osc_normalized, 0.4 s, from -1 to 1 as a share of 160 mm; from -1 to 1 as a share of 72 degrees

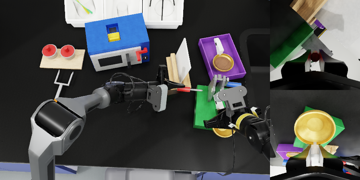R 266 -216 99, 53 16 -84, -28 96 0, 16. L 350 -91 85, 21 -94 -28, 70 -6 71, 15. Camera 0 3 845, 41 7 -91, 5 -100 -5

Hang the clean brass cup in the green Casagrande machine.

[0.003, 0.001, -0.004, 0.003, 0.002, 0.002, 1.00, 0.002, -0.001, -0.001, 0.002, 0.002, -0.002, 1.00]
